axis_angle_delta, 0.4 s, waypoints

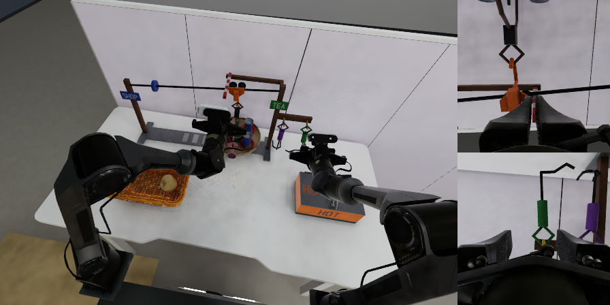R 434 -239 183, 91 -2 -41, -1 100 -7, 53. L 449 70 267, 100 3 -9, -2 100 1, 5. Camera -95 -26 758, 62 8 -78, 17 -98 3

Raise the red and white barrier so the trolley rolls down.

right position: -2.8 -0.7 1.2; rotation: 0.49 0.86 0.12 4.9; gripper: 5.8
left position: 0.0 0.0 0.0; rotation: 0.82 0.51 0.28 0.1; gripper: 0.4
